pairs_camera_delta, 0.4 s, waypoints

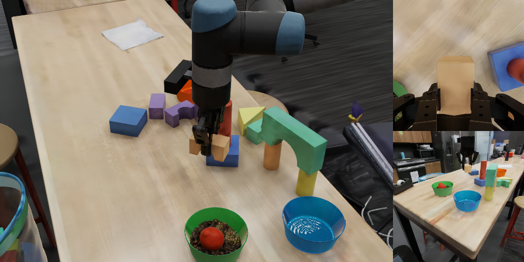R 27 24 976, -1 80 60, 38 -55 74, 29. Camera 729, 0 -80 -60

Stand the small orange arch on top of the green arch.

position x=+134 y=-82 z=-34 rotation rx=+0.0 ry=+20.9 rz=+15.0 grip=-29
